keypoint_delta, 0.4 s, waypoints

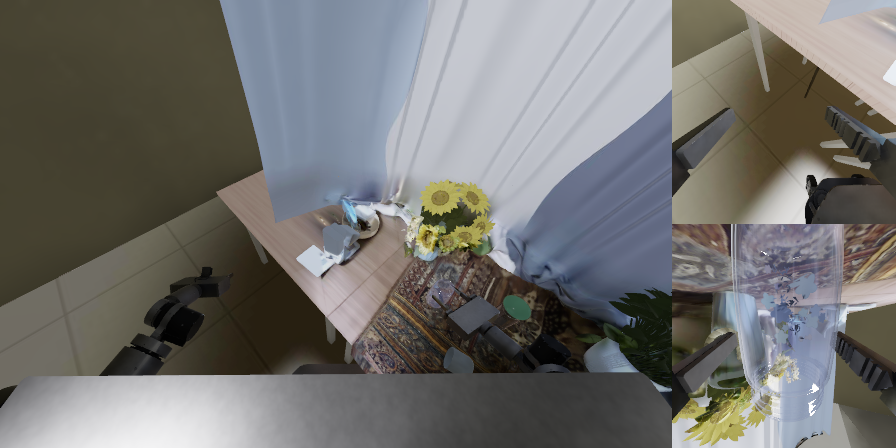R 393 786 358, -45 26 85, -88 0 -47, 78. L -426 757 410, 0 70 72, 100 -2 3, 78. Base. Camera 870, 0 75 66, 100 0 0

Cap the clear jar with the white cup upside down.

R528476445499523493498492501 L500500500495500500504500500 B500500501
